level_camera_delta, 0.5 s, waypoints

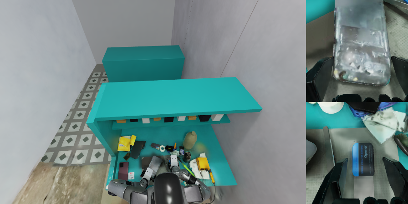R 151 1087 312, -4 78 63, 100 0 6, 48. L -23 1097 240, 37 67 65, 86 1 -50, 76. Camera 1131, 0 74 67, 100 1 0

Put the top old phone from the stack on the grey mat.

R500500500500500500501 L505514489498502499482
